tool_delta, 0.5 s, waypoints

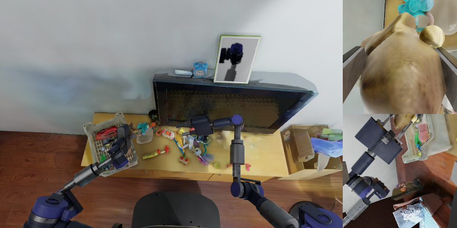R 59 1077 463, -93 36 -4, 36 92 -11, 90. L -262 1221 510, 8 78 62, 8 62 -78, 57. Camera 1436, 0 88 47, 100 0 0

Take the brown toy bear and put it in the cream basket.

R497501505500499500500 L424471483530471484494
